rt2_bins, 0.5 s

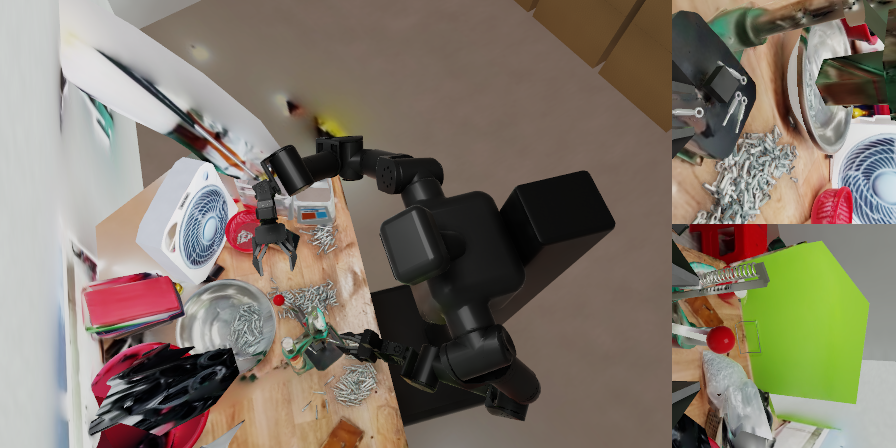R 392 -116 476, 9 92 -37, 100 -9 0, 70. L 248 18 70, 75 -48 -45, -55 -84 -1, 25. Camera 363 371 1753, -11 -41 -91, -97 26 0

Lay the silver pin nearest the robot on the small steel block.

0 128 128 128 128 128 128 87 144 118 112 128 128 128 197
